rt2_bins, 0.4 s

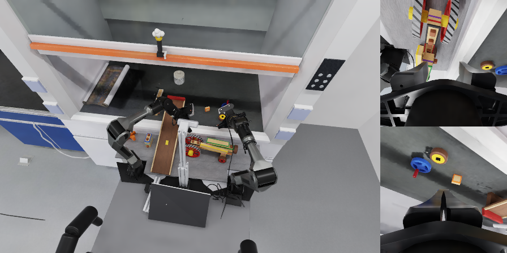R 281 -190 174, 66 20 -72, -52 82 -25, 0. L 205 15 155, 5 -56 -83, 98 18 -7, 53. Camera -461 -101 1108, 57 10 -82, 17 -98 1

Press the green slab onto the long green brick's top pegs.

0 88 135 117 143 162 130 255 128 128 128 128 128 128 94
